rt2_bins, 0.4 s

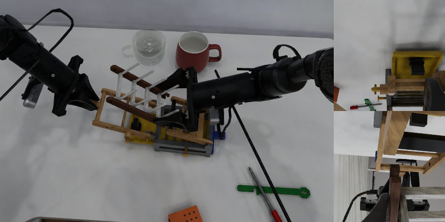R 383 16 129, 0 92 -40, -100 -2 -7, 80. L 396 173 106, -3 -53 -85, 100 -6 1, 14. Camera 8 -16 694, 54 3 -84, 5 -100 0

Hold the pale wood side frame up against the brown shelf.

0 128 125 124 126 128 122 155 128 128 128 129 128 127 225
